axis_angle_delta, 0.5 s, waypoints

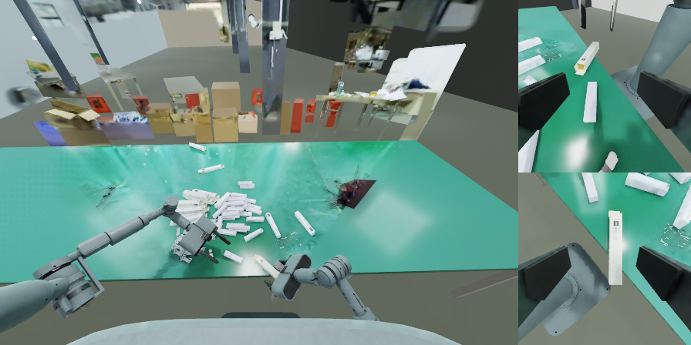R 327 -59 99, 32 39 -87, 78 -63 1, 88. L 417 178 104, -37 -79 -49, -90 43 0, 88. Base. Camera 71 1 880, 76 0 -65, 0 -100 -1

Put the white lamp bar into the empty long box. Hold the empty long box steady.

left position: 0.0 0.0 0.0; gripper: 8.8
base: 2.6 -0.2 0.0
